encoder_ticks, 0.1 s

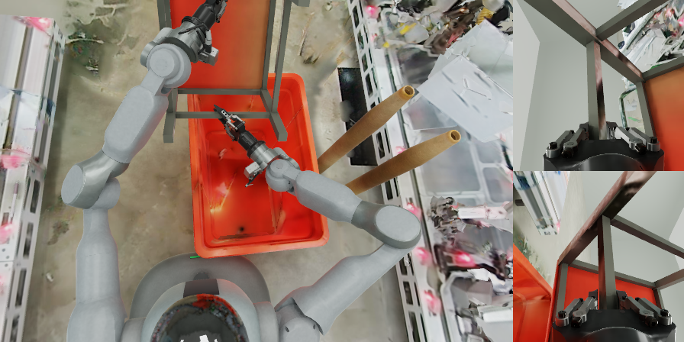R joints -125 -40 76 108 13 -10 27, 629 -44 641, 76 65 -4, 5 0 100, 22. L joints -28 -81 19 -55 35 5 27, 841 -78 935, 85 -51 9, 10 0 -100, 23. Camera 153 1 1533, 29 -17 -94, -5 -98 17
620,1596,2918,3280,2202,1936,2352,22,1727,1131,2266,1419,2450,2107,2357,23

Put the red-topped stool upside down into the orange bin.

632,1608,2919,3289,2206,1940,2332,0,1724,1126,2266,1426,2447,2108,2364,0
